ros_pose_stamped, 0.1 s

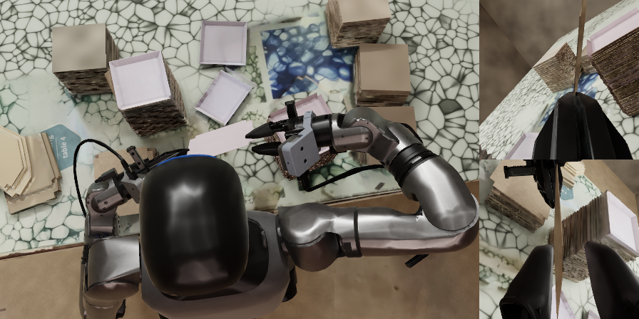R 159 -90 238, 12 91 -40, 76 18 63, 19. L 180 30 164, 32 -94 10, -75 -32 -58, 0. Camera -48 -30 948, 25 -4 -97, -17 -99 0
right_pose: {position: {x: 0.1587, y: -0.0900, z: 0.2377}, orientation: {x: -0.382, y: -0.744, z: -0.516, w: 0.183}}
right_gripper: {position: 0.0195}
left_pose: {position: {x: 0.1799, y: 0.0300, z: 0.1645}, orientation: {x: 0.400, y: -0.536, z: 0.708, w: 0.227}}
left_gripper: {position: 0.0002}

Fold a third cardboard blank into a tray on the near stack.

right_pose: {position: {x: 0.1585, y: -0.0785, z: 0.2276}, orientation: {x: -0.386, y: -0.744, z: -0.512, w: 0.187}}
right_gripper: {position: 0.0000}
left_pose: {position: {x: 0.1799, y: 0.0301, z: 0.1645}, orientation: {x: 0.400, y: -0.536, z: 0.708, w: 0.227}}
left_gripper: {position: 0.0000}
